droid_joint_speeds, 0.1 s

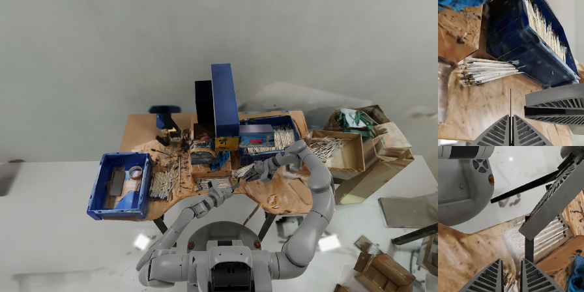R joints 25 -42 -128 -55 -14 66 8, 536 -133 117, 0 61 -79, 26 76 59, 21. L joints 71 30 29 -121 -98 24 38, 500 -84 112, 59 -63 -50, 0 -62 78, 2. Camera -131 34 1445, 56 -1 -83, -2 -100 0

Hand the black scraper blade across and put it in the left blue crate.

[0.01, -0.01, 0.00, -0.01, 0.01, 0.00, 0.01, 0.82, 0.09, 0.35, -0.34, -0.22, -0.34, 0.17, 0.10, 1.00]
